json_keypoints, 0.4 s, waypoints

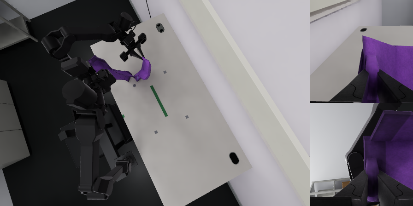R 177 166 482, 11 97 -23, 1 -24 -97, 12. L 409 206 293, 30 -93 -19, -95 -28 -12, 12. Camera 319 -130 879, 5 11 -99, 89 -46 0
{"right": {"points": [163.7, 50.5, 509.8, 176.6, 170.2, 497.1, 176.7, 162.7, 466.4]}, "left": {"points": [373.1, 317.6, 315.7, 394.2, 201.1, 290.9, 424.4, 210.0, 294.6]}}

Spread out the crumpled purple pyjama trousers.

{"right": {"points": [169.5, 7.5, 492.5, 182.3, 122.0, 457.6, 182.9, 114.6, 439.1]}, "left": {"points": [386.1, 277.0, 284.6, 405.5, 161.7, 255.6, 424.9, 166.4, 256.9]}}
